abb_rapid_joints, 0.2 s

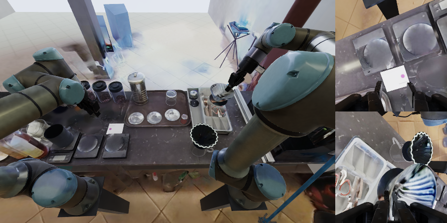R joints 65 -87 95 -71 -72 -59, 437 -350 280, -27 46 -85, -43 73 53, 6. L joints 70 -110 125 -105 -101 2, 339 354 215, -7 -16 -98, 35 92 -18, 43. Camera -106 -4 772, 63 -3 -78, -3 -100 1
T_ROB_R: MoveAbsJ [65.2,-87.2,95.0,-71.2,-72.4,-58.6], vmax, fine, tool0;
T_ROB_R: g_MoveTo 6.0;
T_ROB_L: MoveAbsJ [70.2,-109.8,124.8,-104.5,-100.7,1.9], vmax, fine, tool0;
T_ROB_L: g_MoveTo 43.4;

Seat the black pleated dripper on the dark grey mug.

T_ROB_R: g_MoveTo 0.2;
T_ROB_L: MoveAbsJ [62.0,-104.2,120.6,-105.6,-104.8,0.2], vmax, fine, tool0;
T_ROB_L: g_MoveTo 43.5;
